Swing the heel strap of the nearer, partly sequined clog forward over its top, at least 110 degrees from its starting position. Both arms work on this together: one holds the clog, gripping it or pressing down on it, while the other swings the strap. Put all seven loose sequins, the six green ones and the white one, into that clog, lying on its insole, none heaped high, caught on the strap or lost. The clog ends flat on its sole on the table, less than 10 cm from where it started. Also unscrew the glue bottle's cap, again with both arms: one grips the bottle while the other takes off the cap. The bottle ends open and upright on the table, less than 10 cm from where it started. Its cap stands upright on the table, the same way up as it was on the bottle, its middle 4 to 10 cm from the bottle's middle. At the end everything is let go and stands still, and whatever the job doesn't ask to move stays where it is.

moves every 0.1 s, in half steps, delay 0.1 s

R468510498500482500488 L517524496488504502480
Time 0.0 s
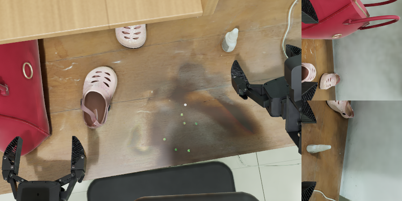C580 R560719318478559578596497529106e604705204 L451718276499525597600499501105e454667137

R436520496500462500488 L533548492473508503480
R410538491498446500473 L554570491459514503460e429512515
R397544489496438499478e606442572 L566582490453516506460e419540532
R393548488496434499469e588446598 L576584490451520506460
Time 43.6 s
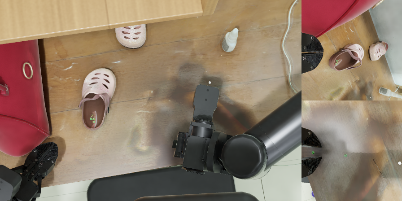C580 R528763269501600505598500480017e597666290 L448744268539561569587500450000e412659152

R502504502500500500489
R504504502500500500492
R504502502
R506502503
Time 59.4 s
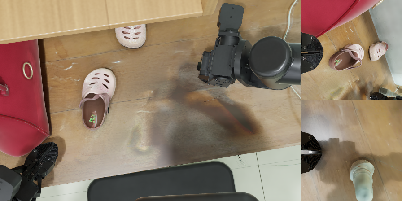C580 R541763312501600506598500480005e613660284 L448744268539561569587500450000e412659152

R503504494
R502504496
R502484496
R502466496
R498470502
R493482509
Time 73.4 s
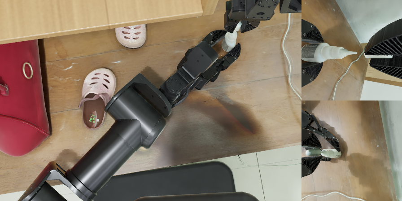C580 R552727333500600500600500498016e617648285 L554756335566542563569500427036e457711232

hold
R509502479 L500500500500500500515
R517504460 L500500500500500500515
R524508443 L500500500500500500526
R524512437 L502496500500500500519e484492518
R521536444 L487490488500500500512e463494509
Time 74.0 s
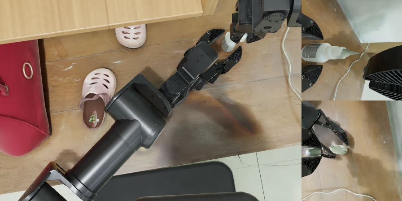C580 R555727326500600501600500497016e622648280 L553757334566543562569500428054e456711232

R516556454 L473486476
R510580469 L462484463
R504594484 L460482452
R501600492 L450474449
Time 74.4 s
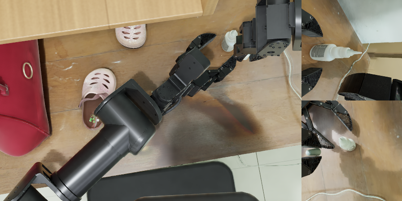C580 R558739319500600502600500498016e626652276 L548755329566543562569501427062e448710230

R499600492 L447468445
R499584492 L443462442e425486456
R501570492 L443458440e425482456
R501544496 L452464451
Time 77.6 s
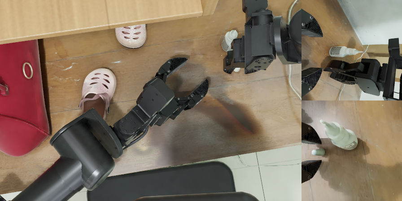C580 R559758317501600500600499498031e622659277 L530744312566543562569500427062e427707216

R511444479
R513452474
R508472481
R502488496
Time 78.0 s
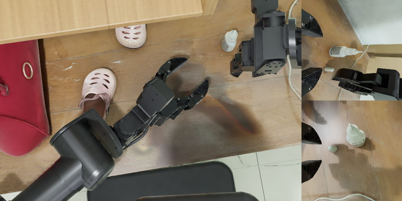C580 R561749313501600500600499498031e627655274 L530744312566543562569500427062e427707216

R500496502
R499496504
R499496504
R499496504
R502498502
hold
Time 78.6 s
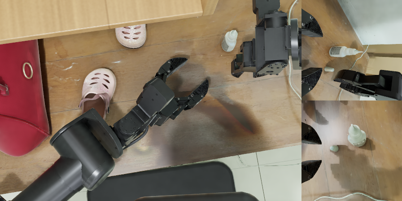C580 R561748312501600500600499498031e628654273 L530744312566543562569500427062e427707216

hold
hold
hold
hold
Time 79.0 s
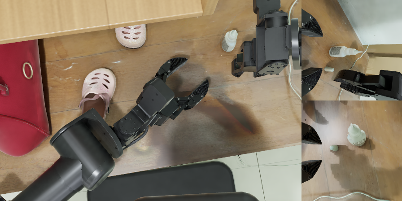C580 R561748313501600500600499497031e628654273 L530744312566543562569500427062e427707216

hold
hold
hold
hold
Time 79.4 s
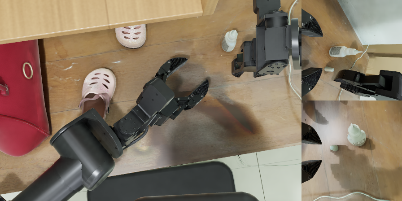C580 R561748313501600500600499498031e628654273 L530744312566543562569500427062e427707216

hold
hold
hold
hold
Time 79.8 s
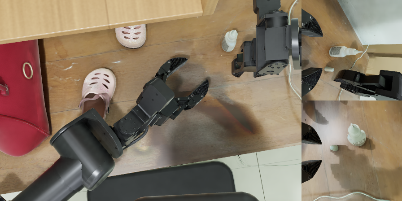C580 R561748313501600500600499498031e628654273 L530744312566543562569500427062e427707216

done
